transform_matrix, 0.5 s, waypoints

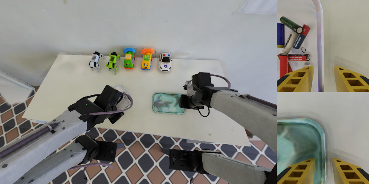R 270 -219 15, 22 -1 -97, 0 -100 1, 26. L 196 146 38, 32 -8 -94, -70 -70 -18, 31. Camera 56 4 563, 43 7 -90, 10 -99 -3
right matrix: 0.974 0.004 0.225 0.270 0.006 -1.000 -0.008 -0.219 0.225 0.009 -0.974 0.015; gripper: 0.026
left matrix: 0.641 -0.696 0.323 0.196 -0.714 -0.695 -0.081 0.146 0.281 -0.179 -0.943 0.038; gripper: 0.031

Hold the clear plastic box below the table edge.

right matrix: 0.964 0.005 0.267 0.267 0.008 -1.000 -0.012 -0.219 0.267 0.013 -0.964 0.114
left matrix: 0.643 -0.705 0.300 0.176 -0.699 -0.700 -0.147 0.137 0.313 -0.116 -0.943 0.125
